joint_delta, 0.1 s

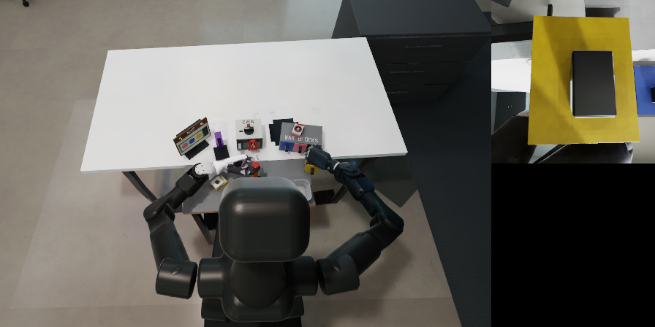R joints -39 -52 47 15 -102 -9 -26, 547 -277 60, 85 -9 -52, 12 99 1, 43, tips 1 88 169, 0 149 180, -12 94 122, -29 102 125, -46 106 121. L joints -46 28 -51 19 -47 -1 -29, 422 -13 136, -59 -81 -2, 81 -59 0, 22, tips -2 107 157, -2 155 162, 11 110 106, 31 106 108, 49 108 108. Camera -92 20 1174, 46 0 -89, -2 -100 -1

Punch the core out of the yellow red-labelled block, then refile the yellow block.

R501500501499501498502457t500500500i500500500r500500500 L500501500499500499500478t500500500i500500500
